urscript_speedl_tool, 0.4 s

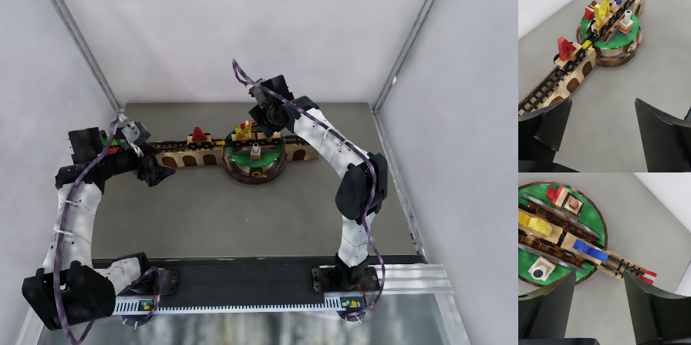R 64 680 636, -15 70 70, 79 -34 51, 64. L -263 649 461, 73 36 58, 63 -2 -78, 84. Camera 902, 1 84 54, 100 -2 0

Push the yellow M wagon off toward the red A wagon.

speedl(in_tool([0.003, -0.007, 0.066, -0.02, 0.06, 0.02]), a=5) # right
rq_move(58) # right
speedl(in_tool([0.000, 0.000, 0.000, 0.00, 0.00, 0.00]), a=5) # left
rq_move(0) # left
